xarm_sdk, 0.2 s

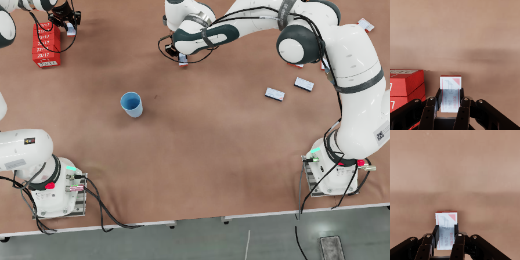R 479 14 35, 0 -1 -100, 6 -100 1, 30. L 660 502 49, -1 4 -100, 5 -100 -4, 35. Camera -277 4 1184, 34 -2 -94, -8 -100 -1
right.set_servo_cartesian([479.1, 13.7, 34.6, 179.7, -0.2, 3.7])
right.set_gripper_position(281)
left.set_servo_cartesian([660.2, 502.3, 49.2, -177.7, 0.7, 3.1])
left.set_gripper_position(331)

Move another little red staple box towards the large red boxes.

right.set_servo_cartesian([485.9, 29.7, 29.7, 179.7, -0.1, 2.8])
right.set_gripper_position(0)
left.set_servo_cartesian([664.5, 504.5, 41.2, -180.2, 0.1, 3.0])
left.set_gripper_position(0)
